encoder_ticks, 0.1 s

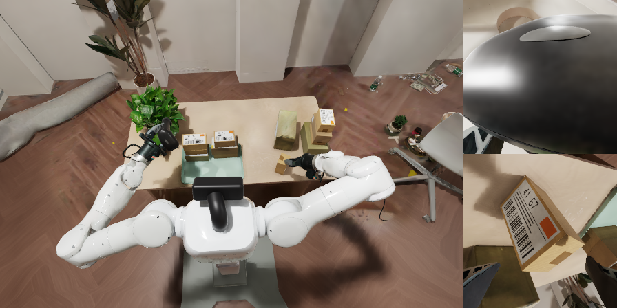R joints 54 -31 -108 -98 -65 2 -33, 400 -337 141, 48 51 -72, -34 86 38, 81. L joints 137 -22 -117 -118 -5 -23 9, 444 263 348, 84 -53 11, -21 -50 -84, 50. Camera -199 -46 1256, 49 1 -87, 0 -100 -2
2661,1701,819,927,1305,2076,1674,81,3607,1800,717,706,1992,1782,2145,50

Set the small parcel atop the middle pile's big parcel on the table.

2536,1758,900,1058,1133,2239,1548,82,3607,1800,717,706,1992,1782,2145,5
